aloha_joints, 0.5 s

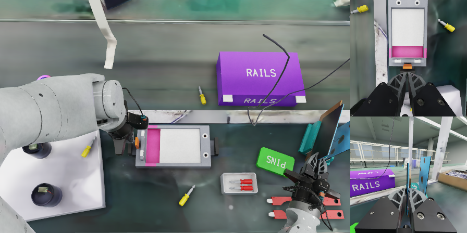R joints 15 44 -73 -136 37 -25 -51, 286 -414 105, 89 -45 -10, -45 -89 -1, 3. L joints 118 81 -103 -118 -92 9 -32, 336 126 114, 0 -14 -99, -100 -1 0, 0. Camera 96 -2 859, 38 0 -92, 1 -100 1
[2.066, 1.408, -1.794, -2.067, -1.607, 0.156, -0.554, 0.00, 0.268, 0.766, -1.276, -2.378, 0.640, -0.438, -0.893, 0.04]

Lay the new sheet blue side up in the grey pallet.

[2.066, 1.408, -1.794, -2.067, -1.607, 0.156, -0.554, 0.00, 0.185, 0.689, -1.191, -2.140, 0.306, -0.742, -0.611, 0.00]
